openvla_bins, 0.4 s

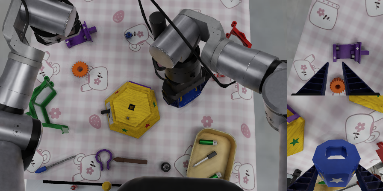R 127 6 937, 14 42 90, 83 -54 12, 74. L -232 -172 961, -9 -3 100, 93 -36 7, 33. Camera 968, 0 -21 -98

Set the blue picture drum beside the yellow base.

128 131 136 128 128 128 83 128 128 128 128 128 128 82
